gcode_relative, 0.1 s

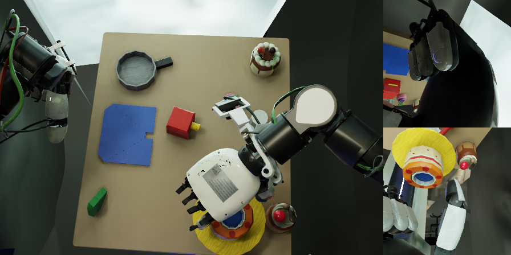R 272 -70 146, -59 -30 -75, 47 -88 -1, 88, tips 38 132 68, 43 15 76, 22 75 5, 35 74 -9, 46 75 -28. L 435 269 72, -53 -43 -73, 75 16 -64, 89, tips 32 -133 75, 36 -17 79, 22 -73 14, 36 -74 -2, 50 -73 -16. Camera 174 10 870, 31 -1 -95, 5 -100 3

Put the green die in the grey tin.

T1 G91 G1 X10.6 Y0.6 Z-2.4 A0.4 B0.3 C-5.4 S94.0
T2 G91 G1 X0.0 Y0.0 Z0.0 A0.0 B0.0 C0.0 S94.0
